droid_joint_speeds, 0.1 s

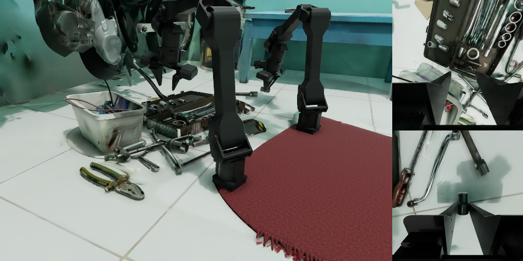R joints -37 100 69 -49 -8 -42, 292 -421 72, 22 0 -98, 10 -99 2, 20. L joints -18 100 90 -63 0 51, 368 114 169, 27 -8 -96, -90 -37 -22, 47. Camera -348 712 409, 64 -66 -40, -72 -70 0

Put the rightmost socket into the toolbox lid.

[0.00, 0.01, -0.02, 0.04, 0.00, 0.00, 1.00, 0.00, 0.00, 0.00, 0.00, 0.00, 0.00, 0.44]
